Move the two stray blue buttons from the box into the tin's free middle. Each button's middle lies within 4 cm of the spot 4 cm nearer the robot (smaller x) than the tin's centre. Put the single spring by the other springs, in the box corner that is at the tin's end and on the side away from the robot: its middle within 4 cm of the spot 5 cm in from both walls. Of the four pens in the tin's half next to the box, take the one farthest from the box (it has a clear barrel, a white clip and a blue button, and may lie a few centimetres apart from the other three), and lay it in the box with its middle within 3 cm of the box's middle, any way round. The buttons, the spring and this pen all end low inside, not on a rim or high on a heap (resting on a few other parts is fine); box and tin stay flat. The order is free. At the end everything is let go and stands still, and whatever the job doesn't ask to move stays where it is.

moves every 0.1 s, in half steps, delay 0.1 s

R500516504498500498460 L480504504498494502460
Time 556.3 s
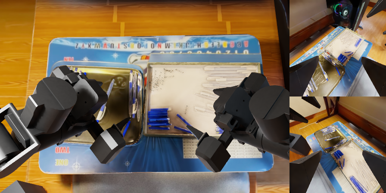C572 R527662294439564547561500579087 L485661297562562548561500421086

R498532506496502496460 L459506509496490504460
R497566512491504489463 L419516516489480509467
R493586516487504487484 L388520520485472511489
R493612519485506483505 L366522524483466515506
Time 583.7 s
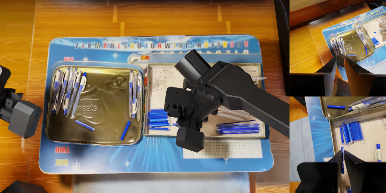C572 R519715300462591485518523596004 L434668304526582551589500455015

R382486519517518509497
R364492522521522510497
R354490521521522510497
R354492521521522510497
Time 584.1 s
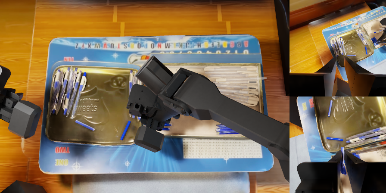C572 R495713303456590501529513595004 L434668304526582551589500455015

R360494522521522512497
R384510519517520509497
R404524517516516507497
R443534514510510505497
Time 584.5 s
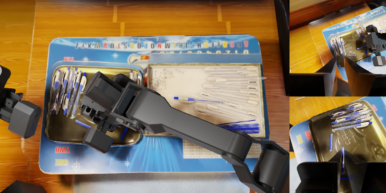C572 R469715306453586520541502591004 L434668304526582551589500455015

R471538506504504502497
R492530503
R498524504
R500512502
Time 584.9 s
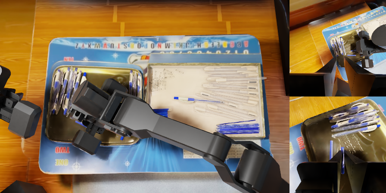C572 R463723308453585523544500590004 L434668304526582551589500455015

R500506500
hold
hold
R498496500
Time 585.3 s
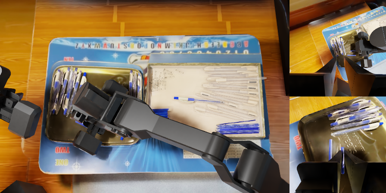C572 R463725308453585523544500590004 L434668304526582551589500455015

R498496500
R498494502
hold
hold
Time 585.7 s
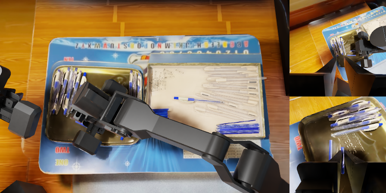C572 R463724308452585524544500590004 L434668304526582551589500455015

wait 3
R502500502500502498516
R502498502500500500516
R500488500500500500514
R502482498
R502460498
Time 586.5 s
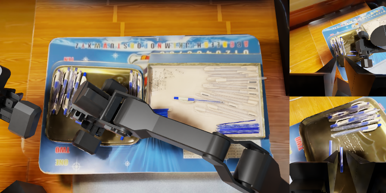C572 R463723308453585524544500590018 L434668304526582551589500455015

R506446496
R523432488
R540430479
R554444472
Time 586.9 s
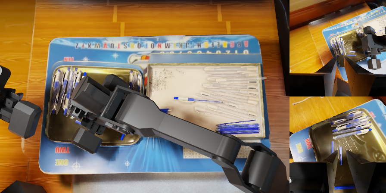C572 R466712306452585524544500590018 L434668304526582551589500455015

R563454469
R563466469
R558470470
R544476477
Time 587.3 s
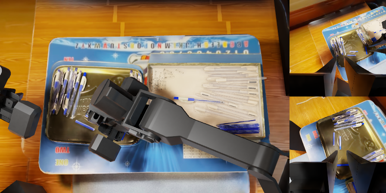C572 R478702300452585524544500590018 L434668304526582551589500455015

R533482484
R517490493
R504498498
hold
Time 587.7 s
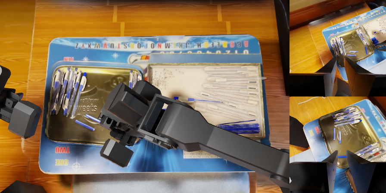C572 R483699297452585524544500590018 L434668304526582551589500455015

hold
hold
hold
hold
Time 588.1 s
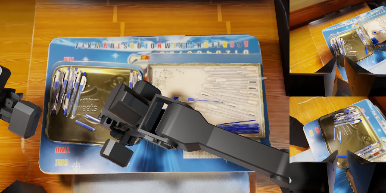C572 R483699298452585524544500590018 L434668304526582551589500455015

hold
hold
hold
hold
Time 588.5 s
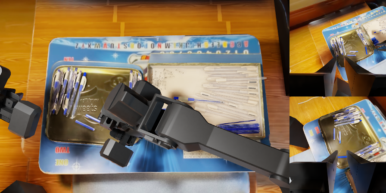C572 R483699298452585524544500590018 L434668304526582551589500455015

hold
hold
hold
hold
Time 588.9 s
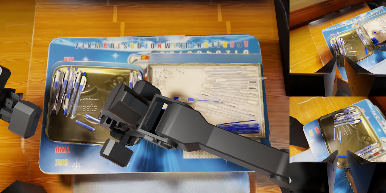C572 R483699298452585524544500590018 L434668304526582551589500455015

done
